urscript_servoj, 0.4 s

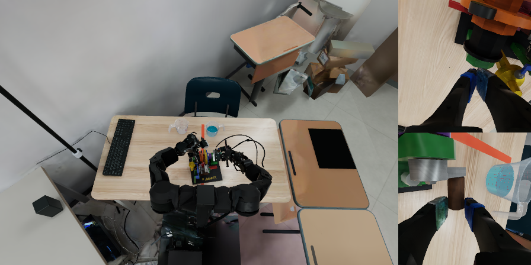R joints 39 33 -71 57 -19 16 7, 384 -101 81, 54 46 -71, 74 14 65, 17. L joints -57 -16 74 63 -53 -20 79, 327 65 119, 1 0 -100, -90 -43 -1, 0. Camera -172 31 1268, 50 0 -87, 3 -100 2
servoj([0.6829, 0.5721, -1.2312, 0.9964, -0.3395, 0.2745, 0.1167]) # right
rq_move(209) # right
servoj([-0.9953, -0.2769, 1.2886, 1.0911, -0.9278, -0.3464, 1.3741]) # left
rq_move(255) # left

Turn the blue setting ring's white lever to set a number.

servoj([0.6544, 0.5499, -1.2424, 0.9470, -0.3544, 0.2260, 0.1370]) # right
rq_move(255) # right
servoj([-0.9723, -0.2744, 1.2960, 1.0780, -0.9201, -0.3377, 1.3572]) # left
